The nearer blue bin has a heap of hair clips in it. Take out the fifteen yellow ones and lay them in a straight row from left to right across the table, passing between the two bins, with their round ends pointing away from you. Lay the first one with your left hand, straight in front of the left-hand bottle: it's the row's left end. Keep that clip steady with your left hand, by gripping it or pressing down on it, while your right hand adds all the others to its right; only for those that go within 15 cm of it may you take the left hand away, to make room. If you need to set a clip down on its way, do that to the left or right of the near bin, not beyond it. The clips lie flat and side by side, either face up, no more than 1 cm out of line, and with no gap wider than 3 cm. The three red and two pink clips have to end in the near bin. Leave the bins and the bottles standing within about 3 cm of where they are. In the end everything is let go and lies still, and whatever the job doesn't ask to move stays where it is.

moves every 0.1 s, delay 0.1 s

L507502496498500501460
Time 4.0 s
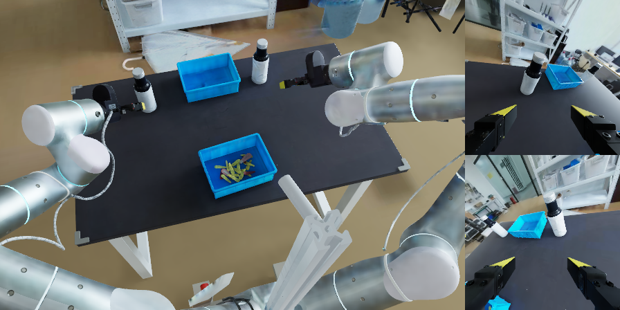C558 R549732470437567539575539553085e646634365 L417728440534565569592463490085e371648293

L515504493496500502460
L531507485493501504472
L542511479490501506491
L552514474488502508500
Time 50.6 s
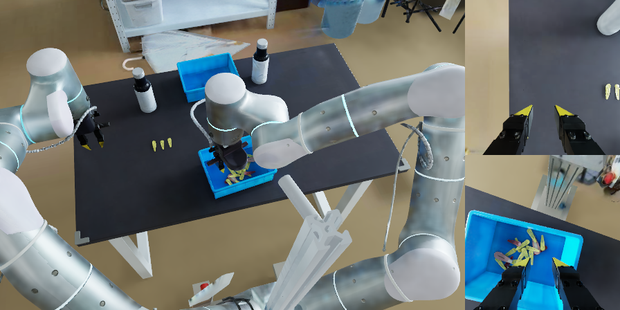C558 R495750395500600500416500445034e610636376 L384750416500600500597500524033e394632303

R505516492500504500482
R513533484499505499490
R517545479499506498500
R518544481499504497500
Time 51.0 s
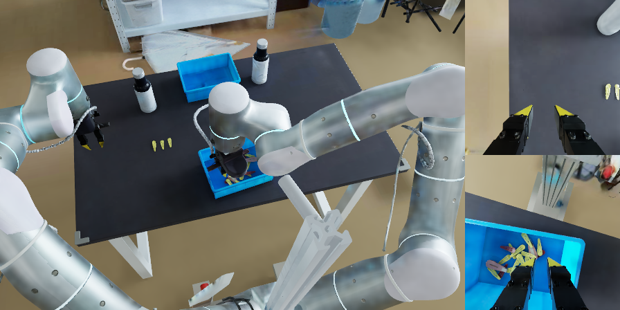C558 R496757391498600501413498451017e610637376 L384750416500600500597500524033e394632303

R514536486
R507524494
R505519498
R503512500
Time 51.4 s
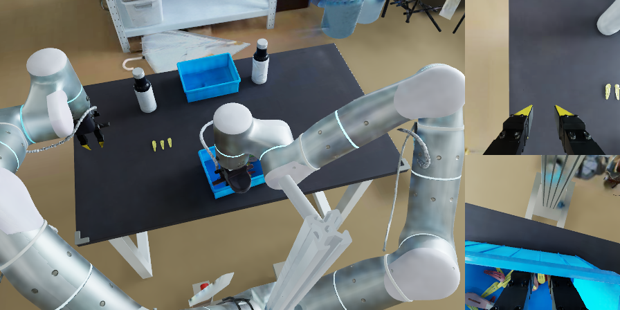C558 R499769387499600501412500453017e607638378 L384750416500600500597500524033e394632303

R503508500
R501504501500500500490
R502503501500500499490
R502503500
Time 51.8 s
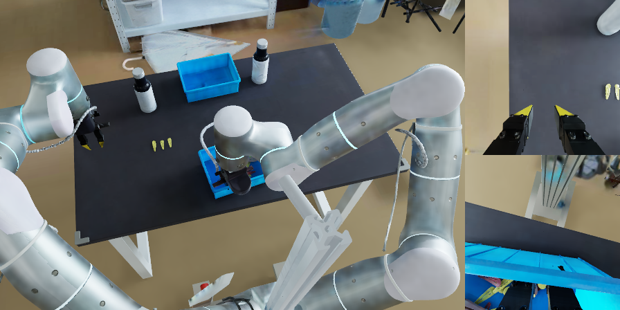C558 R499771387499600501412500452010e606639378 L384750416500600500597500524033e394632303

R502502500
R502496501
R501490503
R499478505
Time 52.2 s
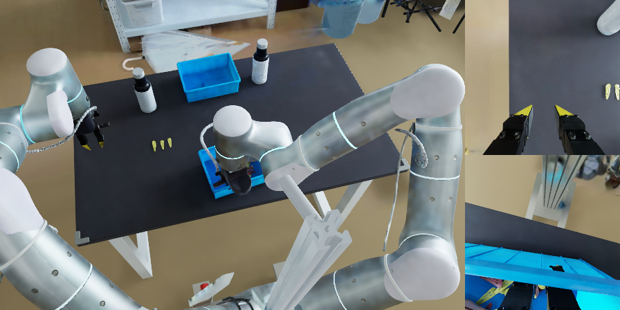C558 R500770386501600500412501452009e606639378 L384750416500600500597500524033e394632303

R495467506
R494458505
R494454504
R494462503
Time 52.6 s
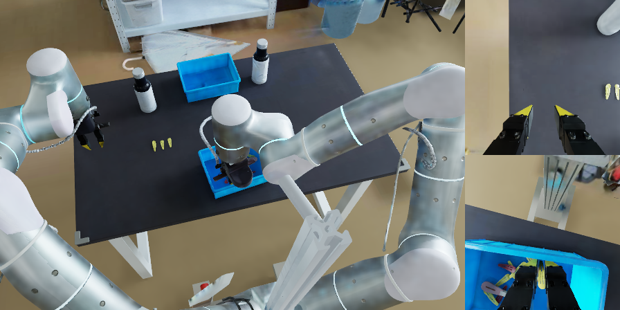C558 R501760387502600499412502452009e610636375 L384750416500600500597500524033e394632303

R494472503
R498486502
R498493502
R499497501
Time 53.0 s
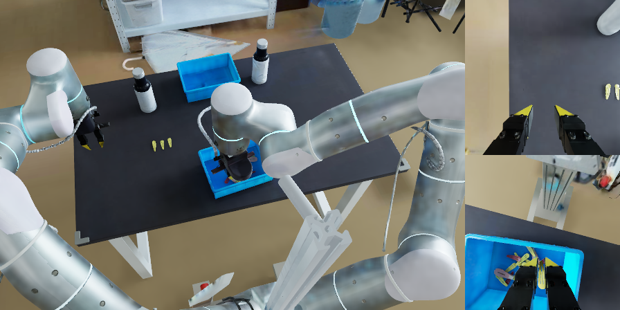C558 R499751388501600500412501452009e613633373 L384750416500600500597500524033e394632303

R499498501
R499498500
R499498500
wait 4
R495500506500501500500
R489500511500502500500
R475501522500504500500
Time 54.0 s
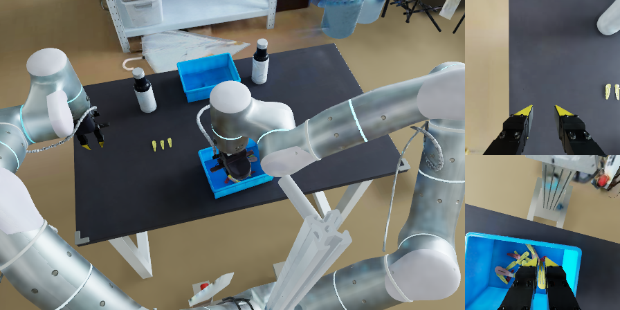C558 R498750389500600500412500453009e611634373 L384750416500600500597500524033e394632303

R466502530499505500500
R455502539500506500500
R449502544500507500500
R446503545500507500500
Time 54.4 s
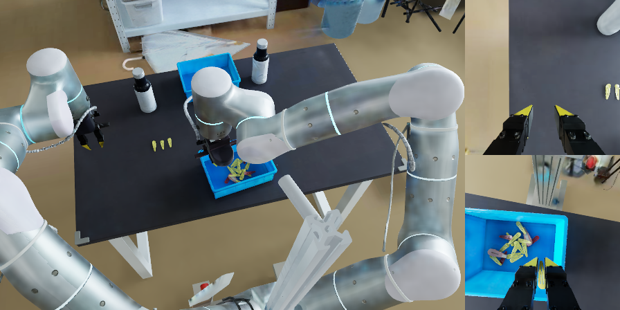C558 R485750401500600500408500460009e599637375 L384750416500600500597500524033e394632303

R446503546501507500500
R445503546501507501500
R445503545500507501500
R447511544500508500500
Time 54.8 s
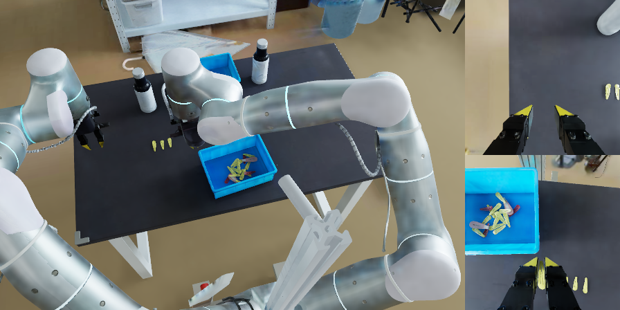C558 R465750418500600499405500469009e579647377 L384750416500600500597500524033e394632303

R448518544501508501500
R466538527501506500500
R484555511500505500500
R499553502
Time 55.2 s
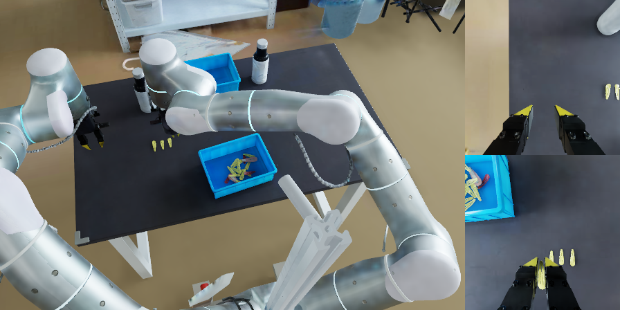C558 R448757431499600500402499478009e561661377 L384750416500600500597500524033e394632303

R505542501
R503526501
R503518500
R502511500500500499505
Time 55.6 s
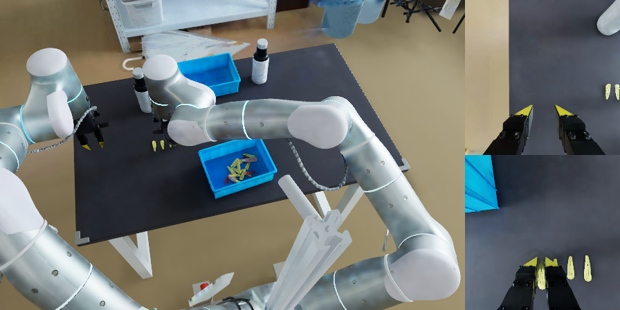C558 R448770432499600500402499480009e558668379 L384750416500600500597500524033e394632303

R502507500500500499505
R502502500
R502499501
R502499501
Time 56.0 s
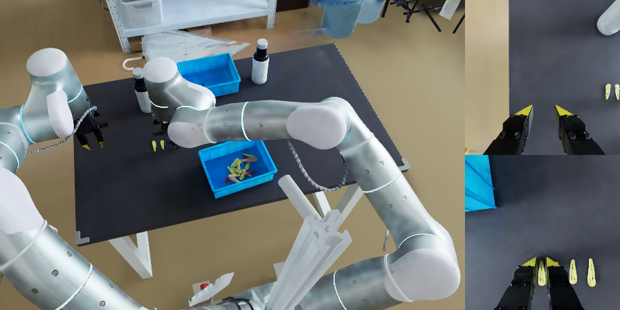C558 R448772432500600499402500479012e557668379 L384750416500600500597500524033e394632303

hold
hold
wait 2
R500492500
R500483500
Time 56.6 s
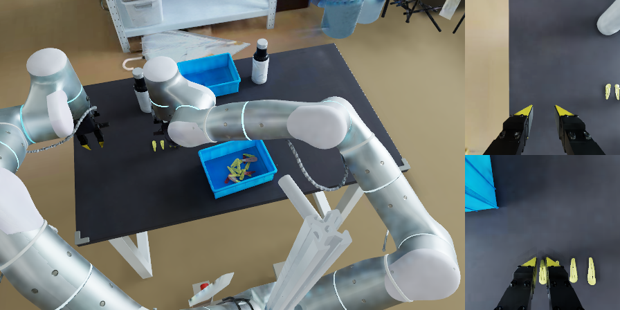C558 R449771432500600499402500480012e558667379 L384750416500600500597500524033e394632303

R499462501501505501500
R499445501501509501500
R520448494501517502522
R540459485501524502522
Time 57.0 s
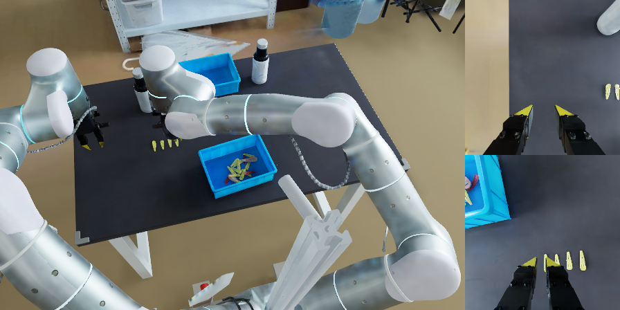C558 R450758431501600500400501491017e561660377 L384750416500600500597500524033e394632303

R564481479500524499512
R571494477500524499500
R575501474500523498500
R576501473500523498500
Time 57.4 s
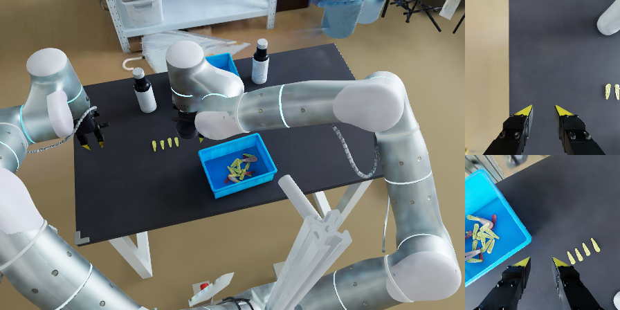C558 R471750423499600500405499530034e580642374 L384750416500600500597500524033e394632303

R569500475500522499500
R564500477499520499500
R548500484499514499500
R532500489500509500500
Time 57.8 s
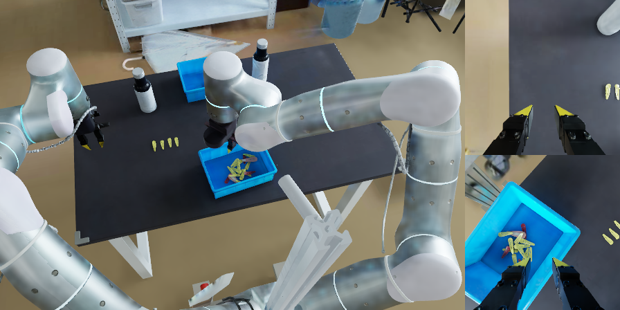C558 R495751414500600500419500558034e598630368 L384750416500600500597500524033e394632303

R515500495500504500500
R507500498
hold
hold
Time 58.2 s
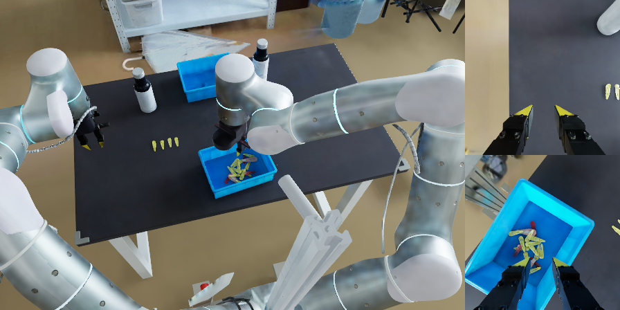C558 R501750412500600500422500563034e603628366 L384750416500600500597500524033e394632303

hold
hold
R500502500500506500480
R499504499500512500480
R496508498500523500489
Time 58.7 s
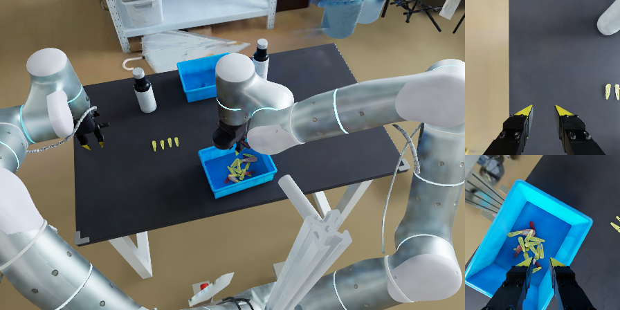C558 R501750412500600500427500568021e602627365 L384750416500600500597500524033e394632303

R495511497500532499500
R494513497500538499500
R492514497501543499500
R493515497501543499500
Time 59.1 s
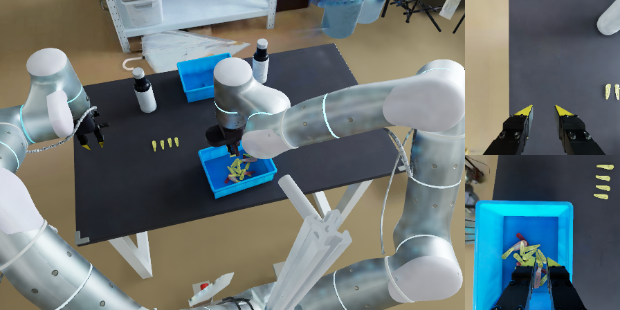C558 R499754411499600499473501596015e595626362 L384750416500600500597500524033e394632303

R493515497501543498500
R494516497500543498500
R492515499501543499500
R493518500502534499500
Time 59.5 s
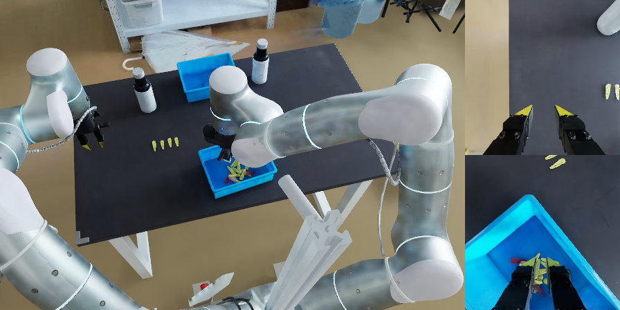C558 R496760409499600498541502591015e583625355 L384750416500600500597500524033e394632303

R495522500501524499500
R498523500500512499500
R500520501
R501514498
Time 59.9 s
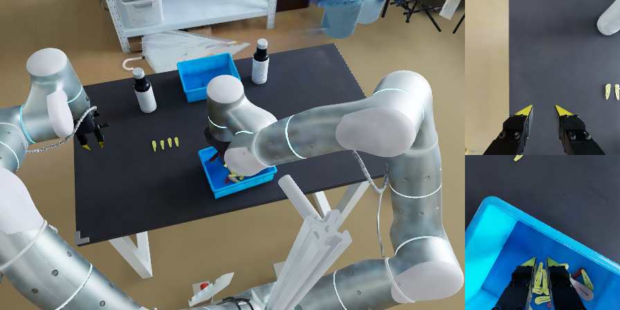C558 R494767408499600500566501575015e573627352 L384750416500600500597500524033e394632303

R502511494
R504507491
R504504488
R502502492
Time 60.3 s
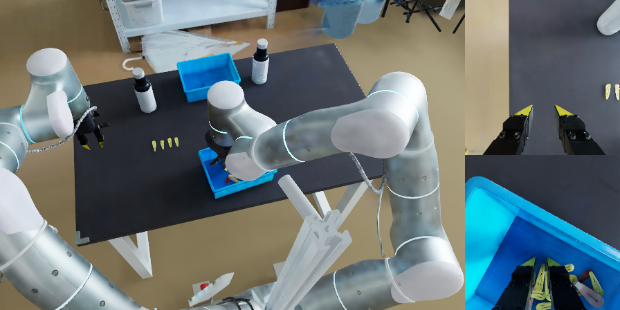C558 R495771406500600500566501575015e571627352 L384750416500600500597500524033e394632303

R501503496
R501503498
R501502498
R501502498500500499492
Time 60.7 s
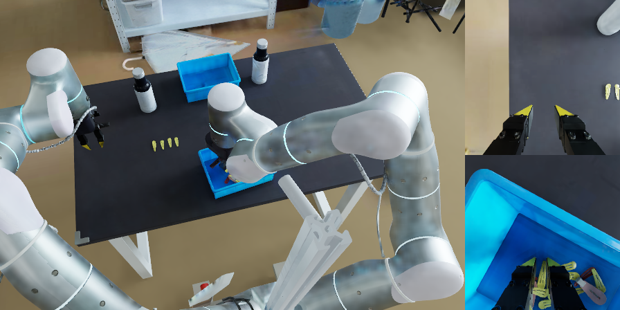C558 R495771405499600500566501575015e571627351 L384750416500600500597500524033e394632303

R501503498500500499492
R500503498
R501502499
R501497499
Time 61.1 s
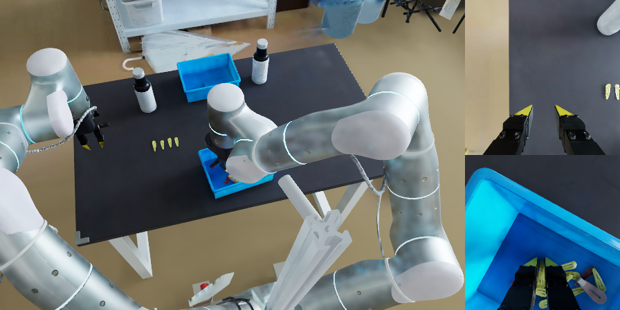C558 R495771405500600500566500575009e571627351 L384750416500600500597500524033e394632303

R501492499
R500483500
R498477501
R496464501
